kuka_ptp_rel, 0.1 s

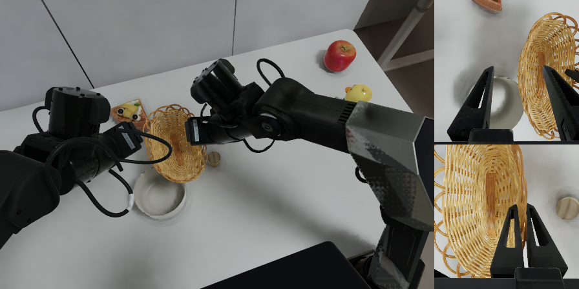R joints 37 113 -93 34 4 42, 360 -51 120, 41 41 -82, 3 -90 -44, 6. L joints -38 107 -99 41 6 -44, 362 81 176, 55 -32 -77, 3 -91 40, 45. Camera 67 3 663, 43 -14 -89, -31 -95 0

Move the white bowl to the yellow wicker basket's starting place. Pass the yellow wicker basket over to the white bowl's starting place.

R: PTP_REL {A1 -2.52, A2 -0.27, A3 1.09, A4 -0.53, A5 0.40, A6 -0.93}
R: GRIP(0.0)
L: PTP_REL {A1 2.92, A2 0.79, A3 -2.76, A4 3.27, A5 1.53, A6 0.22}
L: GRIP(65.8)
